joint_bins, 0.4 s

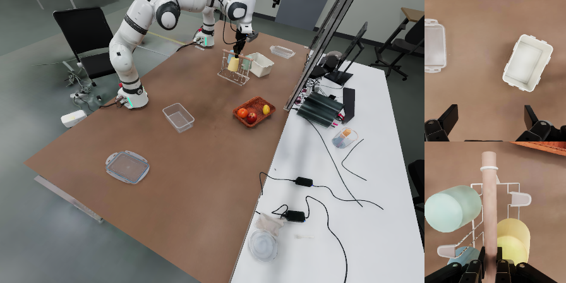R joints 47 41 0 -62 -1 102 56, 501 13 262, 0 0 -100, -14 -99 0, 16. L joints 1 1 -6 -90 1 95 1, 581 511 460, 4 1 -100, -8 -100 -1, 88. Camera 852 -1168 868, -22 55 -81, 89 45 7

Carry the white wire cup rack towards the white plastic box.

129 128 126 128 129 128 128 0 128 128 128 128 128 128 128 255
